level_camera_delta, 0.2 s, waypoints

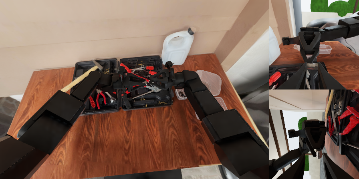R 62 459 306, -100 0 0, 0 100 0, 34. L 22 464 297, 100 0 -1, -1 -2 -100, 21. Base. Camera 617, -3 87 49, 100 4 0

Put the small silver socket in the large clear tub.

R500500500500500500499 L500498502500500500479 B500500500
